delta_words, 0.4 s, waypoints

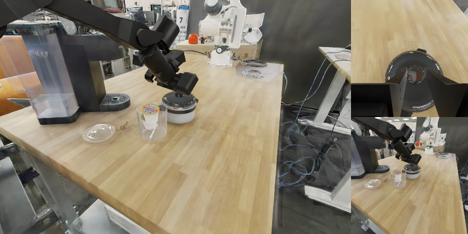R 14 221 561, 45 74 50, 74 0 -67, 27. Camera 325, 0 51 86, 100 -1 0

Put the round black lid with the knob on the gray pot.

R down 9 near 1 tipaway 0 close 12
